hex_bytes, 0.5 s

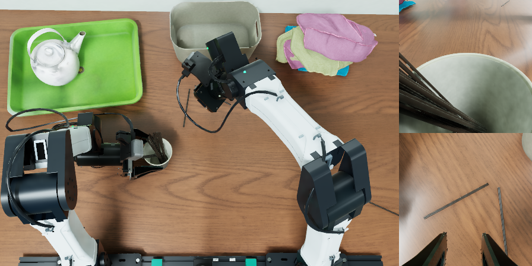R 32 776 378, -38 87 30, 61 -1 80, 25. L -81 840 230, 97 23 7, 7 0 -100, 66. Camera 904, 3 94 33, 100 -3 0

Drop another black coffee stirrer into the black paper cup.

7D49AF8C68796BA786B65800800800800800800484
